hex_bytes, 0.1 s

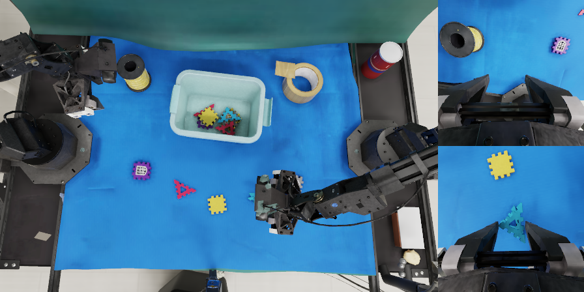R 136 752 14, -44 90 4, 9 0 100, 41. L -273 634 265, 20 98 3, 14 0 -99, 60. Camera 819, 2 98 21, 100 -2 0

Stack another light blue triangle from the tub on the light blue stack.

7DB7FF84E8008008006E7800800800800800800000
